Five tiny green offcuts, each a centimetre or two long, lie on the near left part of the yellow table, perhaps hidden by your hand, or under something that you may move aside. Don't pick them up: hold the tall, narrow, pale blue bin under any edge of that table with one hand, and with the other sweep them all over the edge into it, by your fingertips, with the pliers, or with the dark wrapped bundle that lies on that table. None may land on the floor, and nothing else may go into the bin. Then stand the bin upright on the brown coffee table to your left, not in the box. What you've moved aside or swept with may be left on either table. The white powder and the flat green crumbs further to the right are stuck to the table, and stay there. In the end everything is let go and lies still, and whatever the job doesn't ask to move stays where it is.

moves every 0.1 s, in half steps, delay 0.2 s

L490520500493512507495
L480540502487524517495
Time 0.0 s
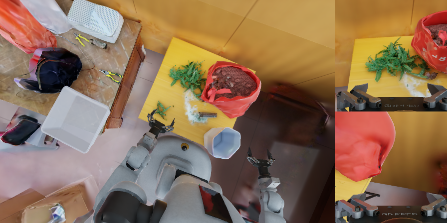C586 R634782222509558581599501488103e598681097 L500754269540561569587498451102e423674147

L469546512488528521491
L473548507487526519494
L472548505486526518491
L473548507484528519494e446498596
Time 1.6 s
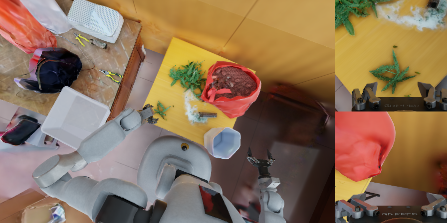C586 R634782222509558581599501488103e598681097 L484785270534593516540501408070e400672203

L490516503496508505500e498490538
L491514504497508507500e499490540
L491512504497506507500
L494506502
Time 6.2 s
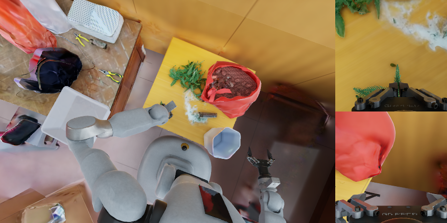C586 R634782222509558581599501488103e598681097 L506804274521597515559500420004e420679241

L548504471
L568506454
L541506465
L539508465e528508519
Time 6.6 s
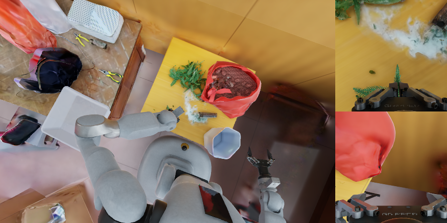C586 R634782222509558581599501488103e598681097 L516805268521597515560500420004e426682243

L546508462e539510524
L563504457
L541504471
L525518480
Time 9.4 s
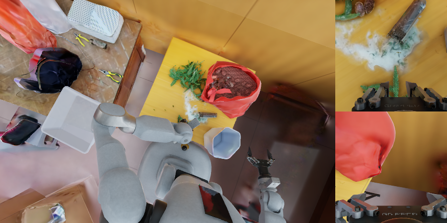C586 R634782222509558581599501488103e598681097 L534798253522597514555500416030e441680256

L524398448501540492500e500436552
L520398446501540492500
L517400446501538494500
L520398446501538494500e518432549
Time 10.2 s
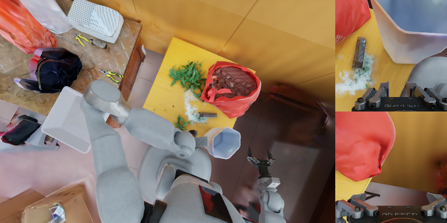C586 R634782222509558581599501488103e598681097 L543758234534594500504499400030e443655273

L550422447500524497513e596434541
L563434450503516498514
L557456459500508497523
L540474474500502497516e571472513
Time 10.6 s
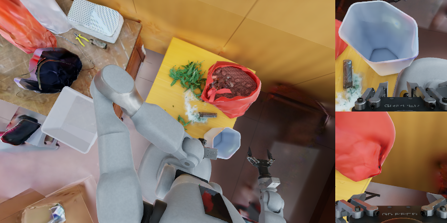C586 R634782222509558581599501488103e598681097 L550742222536593493485499401037e457641282

L528486487500500500510e567458511
L521490492
L518492494
L515492494e547460503
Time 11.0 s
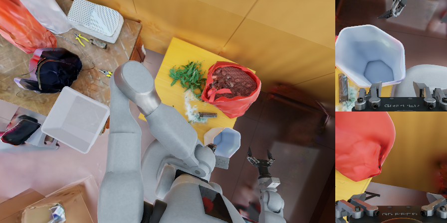C586 R634782222509558581599501488103e598681097 L558736217536593492482498402056e472636284

L514494495e551446503
L512496499
L509496496
L514494495e539462496
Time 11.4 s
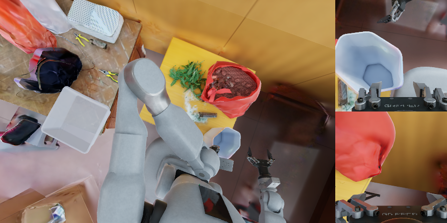C586 R634782222509558581599501488103e598681097 L561735215536593492482498402056e480630285

L510494497e540452498
L504498505
L498502504
hold
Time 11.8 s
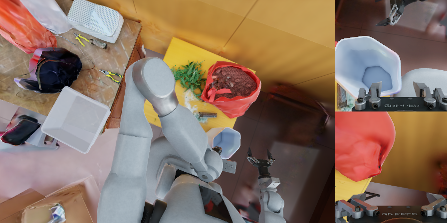C586 R634782222509558581599501488103e598681097 L563734214537593492482499402056e486625284

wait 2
L514526495502498499492
L525552487503498500492
L515544487501500502494
L518538494500498500492
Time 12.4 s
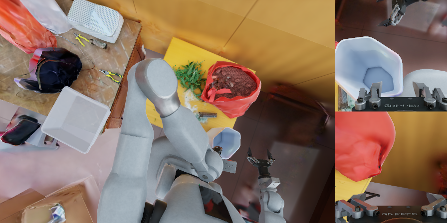C586 R634782222509558581599501488103e598681097 L565737213537593493483500401052e488626284

L523546494500498500493
L525554490501500502490
L524554492503500500493
L515544497502500499495e503552490
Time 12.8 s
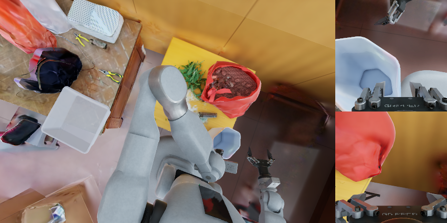C586 R634782222509558581599501488103e598681097 L569746212537593494483500401042e495634282

L502536499e488546494
L498520501
L499510498
L499506498498500501463
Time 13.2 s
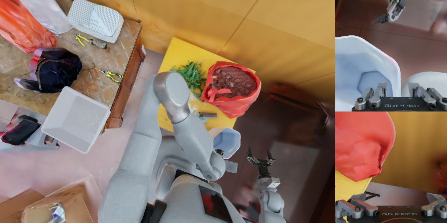C586 R634782222509558581599501488103e598681097 L572754211537593495483501401037e497642280

L498504497498500501463
L499502498500500500475
L498502497500500500495
L496502495
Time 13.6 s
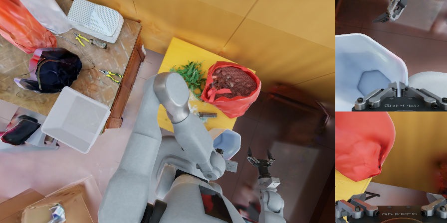C586 R634782222509558581599501488103e598681097 L572755211537593495483501401004e497643280

L496502495
L496502495
L496492495
L498482497
L491438504
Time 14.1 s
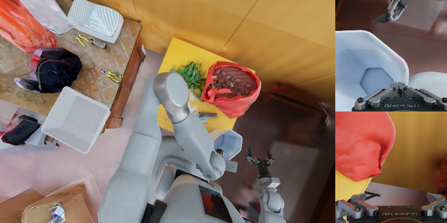C586 R634782222509558581599501488103e598681097 L572754211537593495484501401002e496642280

L490400517
L498426511
L504470502
L504494502
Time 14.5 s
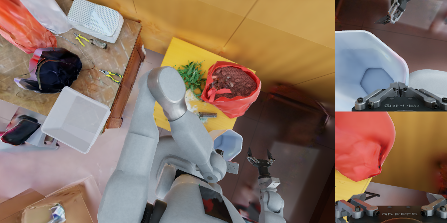C586 R634782222509558581599501488103e598681097 L569743212536593494484500401002e493636282

L506496505
L506496505
L506496505
L506496505
L505496504
L502498503
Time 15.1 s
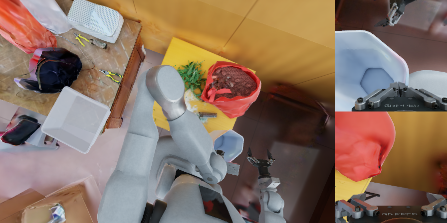C586 R634782222509558581599501488103e598681097 L569742211536593494483500401002e493634283

hold
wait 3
L473500514500496500498
L445500527500494500498
L428502530500492503498
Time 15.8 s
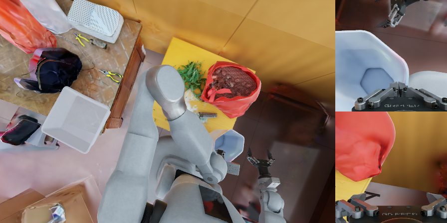C586 R634782222509558581599501488103e598681097 L569741212537593495484501401002e492634283

L455500513
R487504509499492498500 L456500514498496501498e469470505
R476508518499484496500 L446498524499494498498e455460506
R470510524499482496500 L429500531501494502498
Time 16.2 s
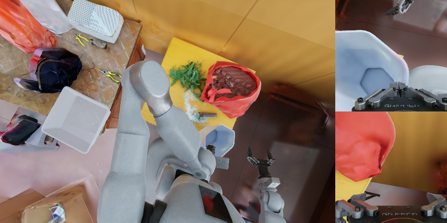C586 R634782222508558581599501489103e598681097 L559741218537593497488501401002e481631285

R482508516500488497500 L453500514
R482508516500488497493 L455500513498496501498
R476510518499484496493 L443500524497494500498
R470510524499482496495 L428502530498492501498
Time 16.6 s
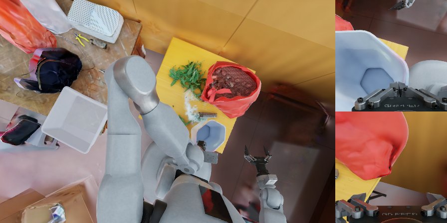C586 R629784226501558581600499499102e601683099 L548741223537593498492501400002e471625285

R483506517499488498500 L456500514e462476495
R482506516499488498500 L456500514498494501498e463474492
R477510519499484496500 L443500524498494501498
R470512524498482494500 L428502530500492503498
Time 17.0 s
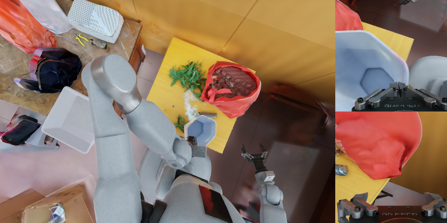C586 R624785229494559581599496510097e604684102 L538741228537593499496501400002e458620284

R482506516499488496500 L456500514
R482506516500488497493 L456500514498494501498
R476510518499484496493 L445500523500494500498
R472510523499482496495 L431502530498490501498
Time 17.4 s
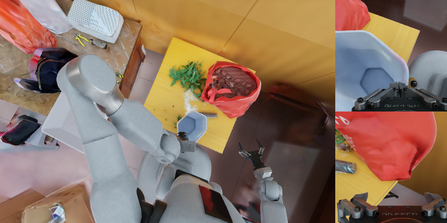C586 R619787233488559580598493520096e607686105 L527741233537593501500501400002e446615280

R482506516499488498500 L457500516498494501498
R482508516499488498500 L457500516500496500498
R475512520499482496500 L441500518500496500498
R472510525501480494500 L428502520498492501498
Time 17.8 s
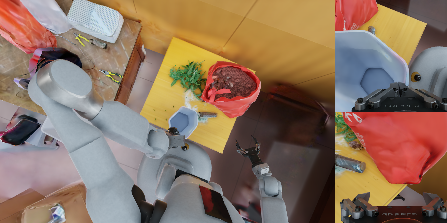C586 R615789236481560578595492530091e610688109 L517741239537593503504501400002e432610274

R472510525498482494493 L431502513
R469512525498480494493 L428502510
R470510524499480496495 L433502506500496503498
R473510524499482496495 L432502502
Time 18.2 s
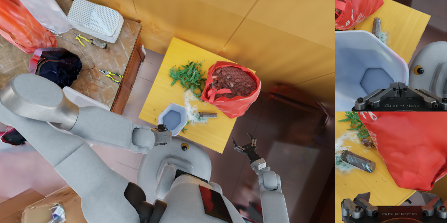C586 R608791241473562574590488542088e612690114 L504741242537593503506501400002e419604264

R470512524499480496500 L431502493498500501498e587412536
R472510523499482496500 L440508489496502508498
R486506515500490497500 L458510496498504511498
R494502505 L488506494e529494516
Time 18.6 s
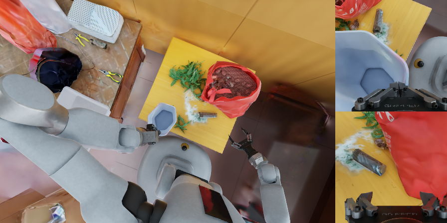C586 R602793245465563569583486554082e615692120 L491741242536593503507501400002e421593261

L496502495e522496514
L495502496
L495502496
L495502496
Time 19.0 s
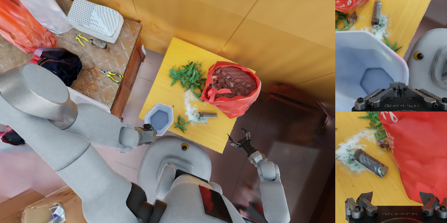C586 R601794247464563569581485556082e615693122 L489742242534594503506501400002e430590265

L498502497
hold
hold
hold
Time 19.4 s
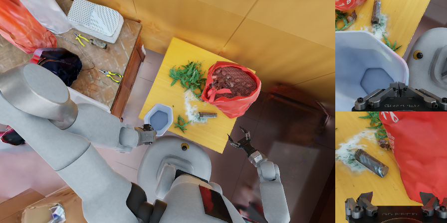C586 R601794247464563568581485557082e615693123 L488742242533594502506500400002e430589266

hold
R484506512499492498500 L497498500491510501498
R470512524499482496500 L493496497482522503498
R465510533499478496494 L493496510481526504498
R468510531498478494494 L492496513481526504498
R468510531500478493493 L494496512482526503498e512494503
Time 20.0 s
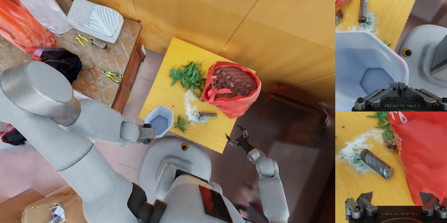C586 R597795249459565565576484563081e616695127 L487742239531594489496490401002e434586266

R466512532501478494500 L494498512481526501498e502506503
R469512529499480496495 L493498510482522503498
R476510525499484496500 L494500512485518503498
R481506521499488496500 L496500505487516502498e499516508
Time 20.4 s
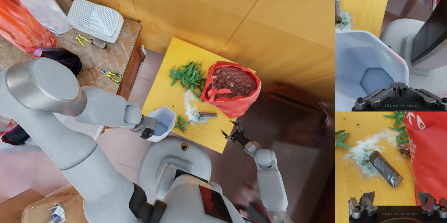C586 R590798254452567557564482575074e617698136 L486741240526592470479475406002e438585268

R488504511499494498500 L498500504494510502498e477518499
R491502511500494500500 L499500506496506501498
R491506509499494498500 L498498501493508500498
R491504511500494497500 L497500502493510500498
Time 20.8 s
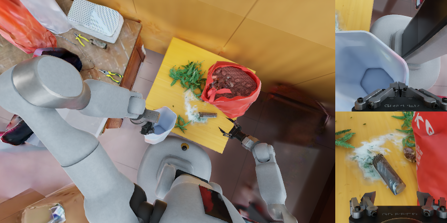C586 R586799258449568553557481580072e618699142 L485741240521589461471467410002e438587269

R490502510499494498500 L497498502494508502498e486516501
R491504509499494498500 L498498501494508502498e479518498
R491502511500494497500 L500500500494506499498
R493502507 L498500501496506501498
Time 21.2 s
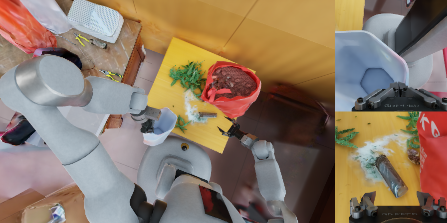C586 R584800259448569550553481583072e618700145 L484741240518587455466463414002e438589270

R496500505
Le494504499
Le490504497
hold
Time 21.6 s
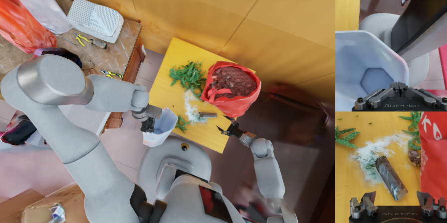C586 R582801260447570549551480584072e617701147 L484741240516586452463461416002e438591271

hold
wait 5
R491516514 L480520492
R481532531 L461542484
R474538539 L448552479500496500498
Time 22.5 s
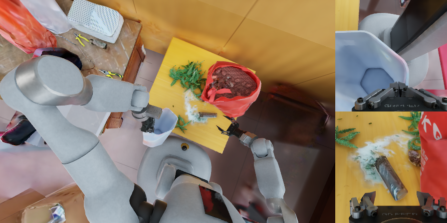C586 R582801261447570549551480584072e617701148 L484741240516586452463460416002e436592270

R486526522 L469530488e459532490
R492528513 L469532491e455536486
R492536513 L465542489
R486542518 L450552482501498502498
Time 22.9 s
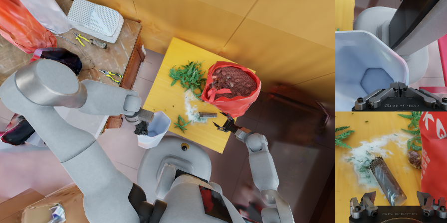C586 R578807266447570549551480584072e613704155 L476749237517586452464461416002e431598270

R493526510 L470530489
R499514498497496502500 L472532488e463532482
R500510493495492504500 L463544487502498499498e452544478
R501510494492492503500 L450554479501494502498
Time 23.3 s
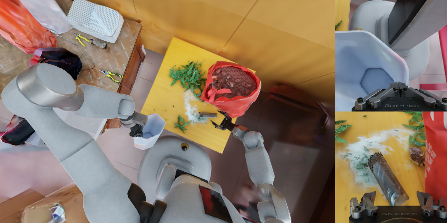C586 R576813269447570548550480584072e610705161 L468757234517587453464461415002e426605269

R500504497494494502500 L474532491
R497502492492490503488 L477536492504500499498
R493504483487484507488 L475550489508500497498e474542484
R496504484486482508491 L462558478506498501498e470550482
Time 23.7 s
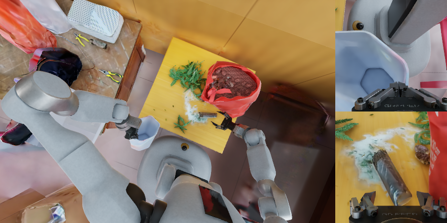C586 R576814267443571541545485588070e611705166 L461766231517587455465462414002e420613266

R498504487485484506489 L469562481507496500498
R499506488486486505491 L478566486510498497498
R499504491488486504494 L477568482510498497498
R500504493492492503490 L479568481512500499498
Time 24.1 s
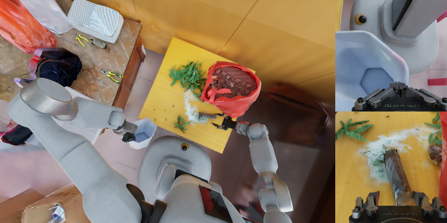C586 R574815264435571527534496594056e611703175 L456778228519590460466468412002e417622265

R502502499497498502491 L482568481512500499498
R501502494497500500493 L484568482512500499498
L487542489507500500498
R499500498500498500460 L487542489506500498498e500540493
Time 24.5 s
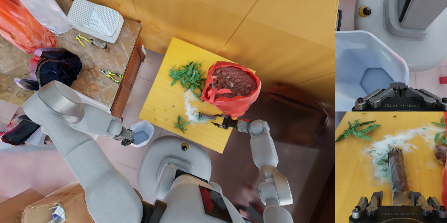C586 R574815263432571520530501595046e610702182 L452791224520592468466476409002e419633266

R503504493500500500460 L490558490512500496498e505556489
R500502497500500500467 L482570481513500498498
R500500500500500500472e510496503 L489542488507500500498
R500500500500500500473e511494505 L494544495506500498498
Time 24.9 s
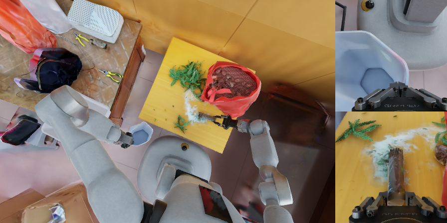C586 R574815263432571520529501596029e611702182 L450802221522594474466483408002e420643265

R503502498499498498473 L498562497510500497498
L491572487510500497498
L491574491509500499498
L496574498509500499498e516570471
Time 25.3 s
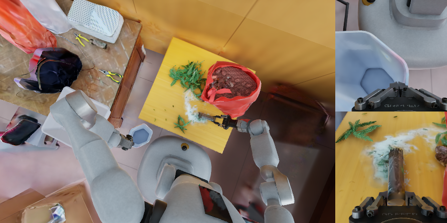C586 R574815263432571520529501596029e612701182 L449813219523595480466489407002e424655263

L502576503512500496498e514568465
L498546504509500499498
R500496500 L498546501507500500498
R500492500 L505562506509500499498
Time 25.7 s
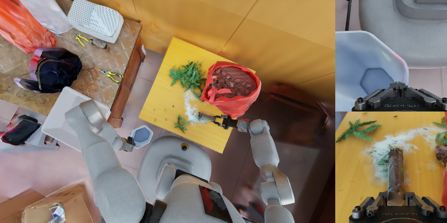C586 R574815263432571520529501596029e612701182 L448827217525596486466495406002e428669258

R500490500 L509574499508500497498
R494490502 L499546506506500498498
R480474507502506503490 L520518525
R469456508502512503490 L548504539
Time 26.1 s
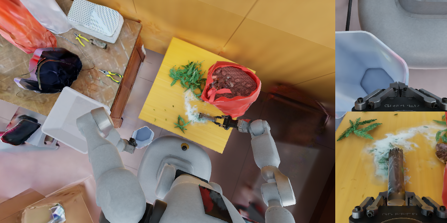C586 R575815262433572519529502596029e613701180 L450838216526596490466499406002e433678253

R464454509504510502490 L565502539e511496512
R462450512505508504490 L567502538e509496509
R463448514505510504490 L555502532
R468452511504510502490 L557500535
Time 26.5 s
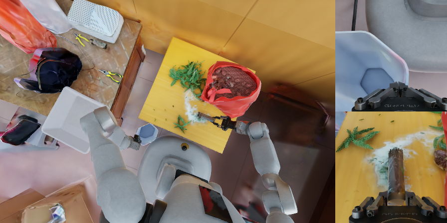C586 R571810262435572523536502593029e615702171 L458840222526596491465500406002e435679254

R476466508504504502490e509498479 L540500525
R486480508e509496496 L530500518
R495492506 L524502517
R494490509 L532500521
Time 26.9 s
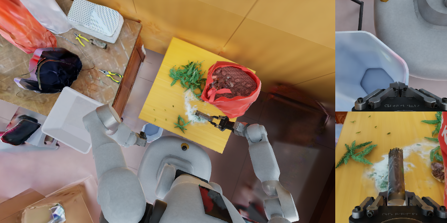C586 R567804262436572528541501591029e616702165 L466840226526596491466500406002e438679256

R495490511 L528500522
R494490509 L519500516
R496492508 L518500514
R496494505 L518500514
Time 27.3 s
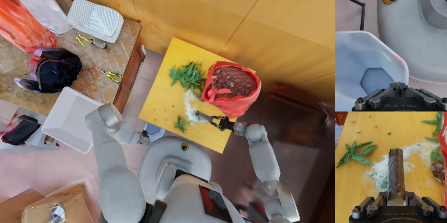C586 R567803263436572528540501591029e616702165 L470840228526596490466500406002e440679257

R497496502 L516500516
L518500514
L515500514
L511500512
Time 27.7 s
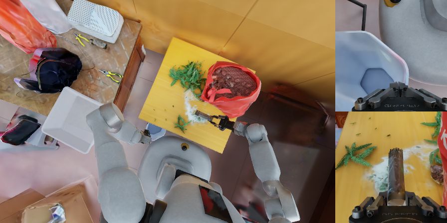C586 R566802263435571528540501592029e616702165 L473841230526596490466500406002e441679257

L506500508
L503500508
L505500506
L505500506
